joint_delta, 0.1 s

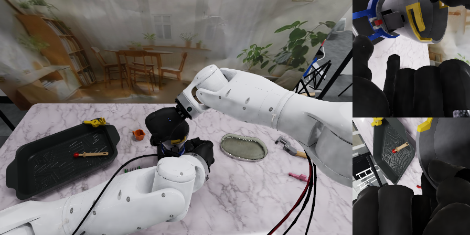R joints -11 -70 -5 -61 -109 -32 -66, 474 46 206, 22 12 -97, 40 -92 -2, 2, tips -7 -142 180, 4 -153 184, -24 -135 99, -2 -129 88, 10 -129 84. L joints 53 -72 -19 -111 104 -29 -58, 412 -43 180, 37 44 -82, 69 -72 -7, 30, tips -17 136 199, -3 170 190, -23 135 90, -9 132 79, 7 126 76. Camera 96 -11 705, 68 0 -73, 0 -100 1

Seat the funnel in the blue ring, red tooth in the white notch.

R493495497509497508498498t500500500i500500500r500500500 L500500500500500500500504t500500500i500500500
